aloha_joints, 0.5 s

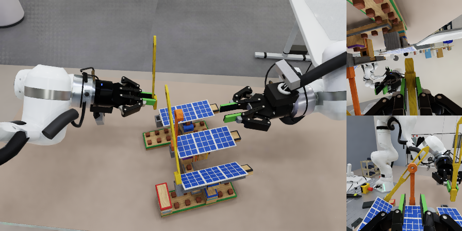R joints -24 11 27 -125 76 82 -135, 442 -130 231, -31 95 1, 95 31 2, 30. L joints -30 0 14 -133 -97 125 -41, 531 85 170, 24 -91 -33, 97 22 9, 19. Camera 7 -29 738, 63 5 -77, 8 -100 0
[-0.520, 0.006, 0.247, -2.318, -1.695, 2.175, -0.717, 0.22, -0.414, 0.187, 0.464, -2.181, 1.319, 1.427, -2.364, 0.34]

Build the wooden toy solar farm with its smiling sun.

[-0.548, -0.042, 0.223, -2.392, -1.821, 2.245, -0.733, 0.00, -0.414, 0.187, 0.464, -2.181, 1.319, 1.427, -2.364, 0.35]
